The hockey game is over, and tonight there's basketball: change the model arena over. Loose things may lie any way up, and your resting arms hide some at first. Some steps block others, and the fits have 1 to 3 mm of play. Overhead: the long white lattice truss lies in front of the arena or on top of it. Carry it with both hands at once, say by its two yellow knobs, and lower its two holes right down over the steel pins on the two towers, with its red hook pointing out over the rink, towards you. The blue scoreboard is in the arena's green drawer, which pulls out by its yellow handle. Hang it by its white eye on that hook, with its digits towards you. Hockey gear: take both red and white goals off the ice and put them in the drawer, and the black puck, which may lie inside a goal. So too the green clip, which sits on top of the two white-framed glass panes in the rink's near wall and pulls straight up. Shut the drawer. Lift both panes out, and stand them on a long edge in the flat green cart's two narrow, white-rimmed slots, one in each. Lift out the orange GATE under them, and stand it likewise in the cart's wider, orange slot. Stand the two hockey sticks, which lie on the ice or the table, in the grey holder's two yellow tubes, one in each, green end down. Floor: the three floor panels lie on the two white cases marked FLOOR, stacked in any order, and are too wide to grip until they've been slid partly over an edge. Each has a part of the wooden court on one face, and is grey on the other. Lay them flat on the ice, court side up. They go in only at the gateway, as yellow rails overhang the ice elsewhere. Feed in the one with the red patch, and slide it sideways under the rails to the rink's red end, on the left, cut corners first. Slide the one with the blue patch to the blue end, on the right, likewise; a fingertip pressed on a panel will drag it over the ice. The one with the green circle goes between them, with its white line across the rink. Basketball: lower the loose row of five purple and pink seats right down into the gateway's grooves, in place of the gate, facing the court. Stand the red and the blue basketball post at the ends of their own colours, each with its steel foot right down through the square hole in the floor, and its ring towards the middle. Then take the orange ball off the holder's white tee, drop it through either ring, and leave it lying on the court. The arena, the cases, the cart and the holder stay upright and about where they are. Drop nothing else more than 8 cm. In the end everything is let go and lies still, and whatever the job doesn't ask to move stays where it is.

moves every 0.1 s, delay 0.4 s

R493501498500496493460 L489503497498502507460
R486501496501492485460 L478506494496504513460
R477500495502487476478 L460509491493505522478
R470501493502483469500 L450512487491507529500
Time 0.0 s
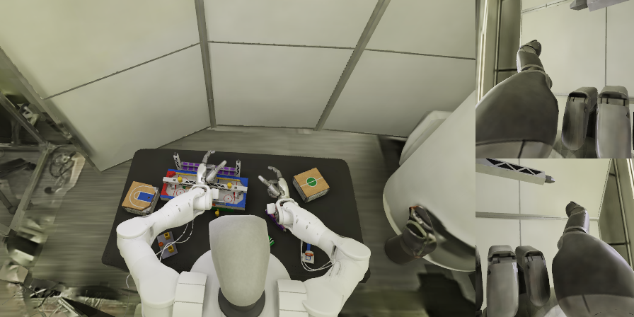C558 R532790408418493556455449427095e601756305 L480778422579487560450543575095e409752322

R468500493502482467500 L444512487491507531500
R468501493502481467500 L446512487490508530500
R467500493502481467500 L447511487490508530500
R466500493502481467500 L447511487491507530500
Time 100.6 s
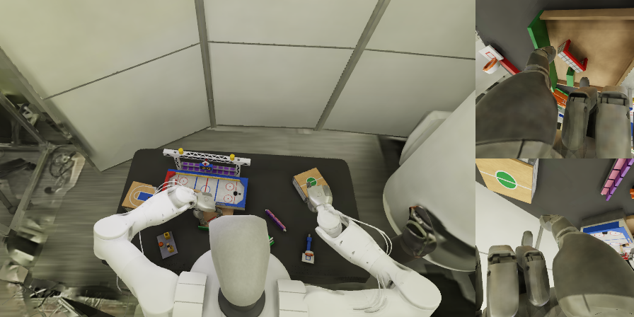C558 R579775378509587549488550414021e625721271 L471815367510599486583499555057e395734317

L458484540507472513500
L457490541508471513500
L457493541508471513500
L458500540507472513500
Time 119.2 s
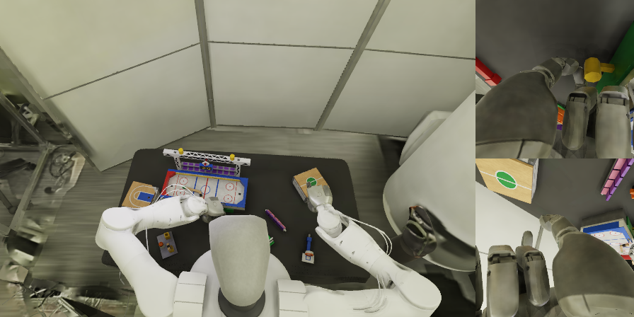C558 R579775378509587549488550414021e625721271 L478822367502600501576498565000e400729323

L500500505
L500500500
L500500500500500500500
hold
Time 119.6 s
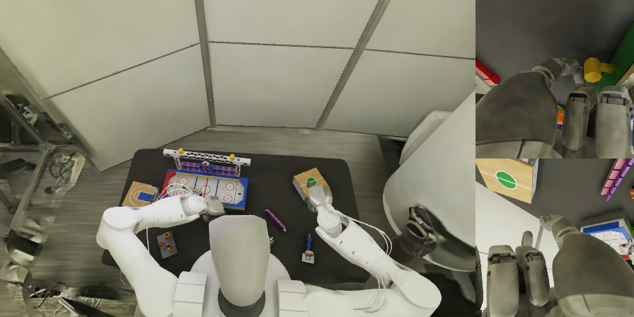C558 R579775378509587549488550414021e625721271 L479822368502600500576499565000e401729323

hold
hold
hold
L499494496500500500523
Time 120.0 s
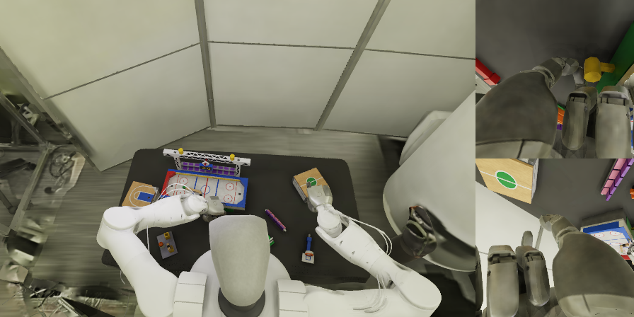C558 R579775378509587549488550414021e625721271 L479823368502600500577499564000e401729324

L498489491500500500523
L484471493500492500516
L471454496500485500500
L462458515501480500500
L457469532501476500500
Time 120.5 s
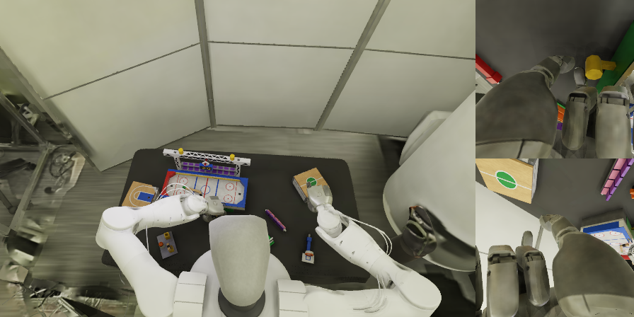C558 R579775378509587549488550414021e625721271 L479821367502600500577499564013e399728322

L462481545501479500500
L468489554501482500500
L474497556500485500500
L477503556500487500500
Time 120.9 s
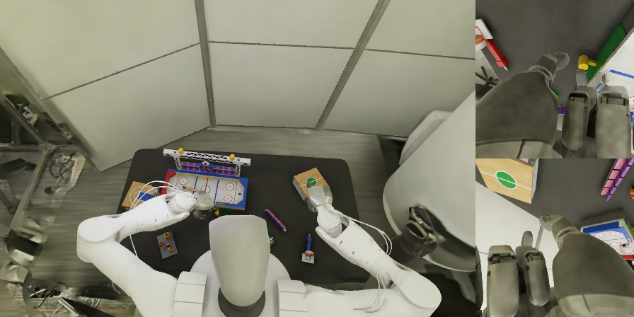C558 R579775378509587549488550414021e625721271 L466805370502600501559498581021e390722312

L486509539500491500500
L493512523500495500500
L497508510
L500502502
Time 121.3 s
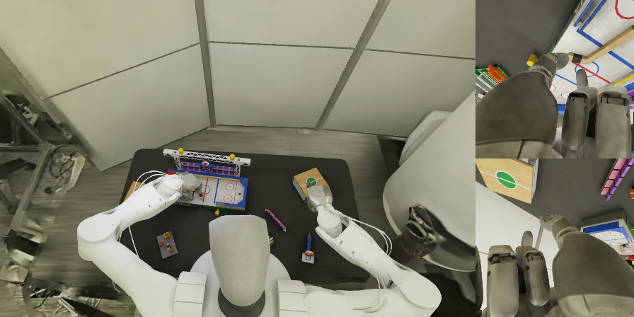C558 R579775378509587549488550414021e625721271 L451801393501600502535497594021e391721314

hold
hold
L501507499
L502513499
